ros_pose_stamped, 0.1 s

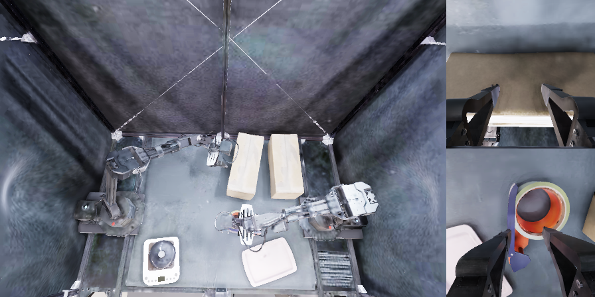R -53 -84 104, 6 19 -98, 100 -4 6, 37. L 255 -20 100, -15 -65 -75, 98 -21 -1, 58. Camera -176 11 1143, 43 -1 -90, 2 -100 2
right_pose: {position: {x: -0.0525, y: -0.0835, z: 0.1036}, orientation: {x: -0.715, y: -0.692, z: -0.087, w: 0.045}}
right_gripper: {position: 0.0370}
left_pose: {position: {x: 0.2552, y: -0.0198, z: 0.1000}, orientation: {x: 0.726, y: 0.589, z: -0.279, w: 0.220}}
left_gripper: {position: 0.0581}

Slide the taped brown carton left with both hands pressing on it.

right_pose: {position: {x: -0.0294, y: -0.0888, z: 0.1328}, orientation: {x: -0.720, y: -0.684, z: -0.097, w: 0.058}}
right_gripper: {position: 0.0425}
left_pose: {position: {x: 0.2553, y: -0.0200, z: 0.1003}, orientation: {x: 0.727, y: 0.588, z: -0.279, w: 0.221}}
left_gripper: {position: 0.0591}
